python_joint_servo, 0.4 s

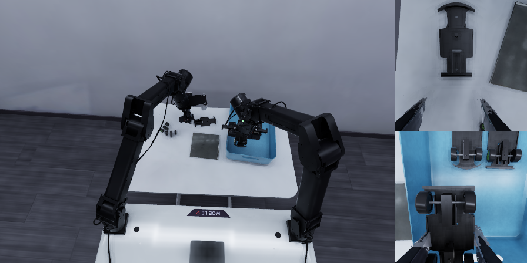R joints 29 109 75 -43 7 33, 356 -133 100, 21 -1 -98, -9 -100 -1, 49. L joints -21 146 126 -60 12 60, 481 89 58, 4 -26 -96, -99 -16 0, 61. Camera -169 36 938, 54 1 -84, 4 -100 1
right.servo_j([0.506, 1.906, 1.314, -0.759, 0.125, 0.572])
right.gripper.move(0.049)
left.servo_j([-0.358, 2.546, 2.193, -1.053, 0.210, 1.051])
left.gripper.move(0.061)

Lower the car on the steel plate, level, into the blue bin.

right.servo_j([0.386, 1.829, 1.168, -0.640, 0.136, 0.462])
right.gripper.move(0.036)
left.servo_j([-0.387, 2.594, 2.257, -1.065, 0.199, 1.021])
left.gripper.move(0.060)
